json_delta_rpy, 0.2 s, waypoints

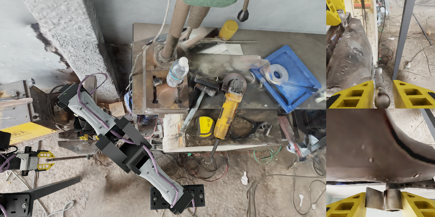R 233 20 -12, -47 1 -88, 5 -100 -4, 34. L 146 165 -25, 0 -93 -38, -100 -1 1, 20. Camera 140 -150 807, 25 -13 -96, -3 -99 13

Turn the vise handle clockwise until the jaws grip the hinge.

{"right": {"grip": 0.00}, "left": {"position": {"x": 1.1, "y": -0.2, "z": 1.2}, "rotation": {"roll": -0.2, "pitch": 0.2, "yaw": 0.0}, "grip": 0.05}}
